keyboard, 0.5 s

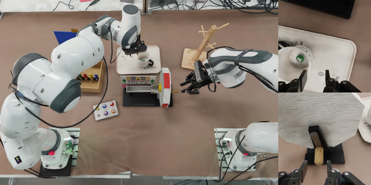R 244 911 340, -67 73 -12, 2 18 98, 40. L -50 911 578, -1 100 -1, -97 -1 -25, 37. Camera 1046, -1 95 32, 100 1 0

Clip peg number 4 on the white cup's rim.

R> x1 L> a63 r3 s20 q13
